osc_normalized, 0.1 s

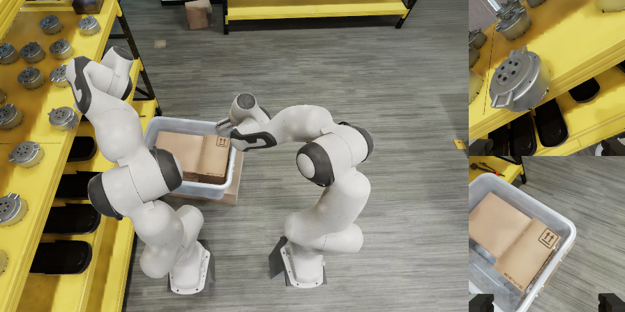R 537 22 241, 31 14 -94, 43 -90 0, 76. L 492 570 464, -15 67 -73, 84 -30 -45, 78. Camera -196 50 1261, 49 -2 -87, -5 -100 -1

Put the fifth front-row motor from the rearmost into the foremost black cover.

[0.000, 0.000, 0.000, 0.000, 0.000, 0.000, -1.00, -0.009, 0.006, -0.013, 0.068, 0.069, -0.058, -1.00]
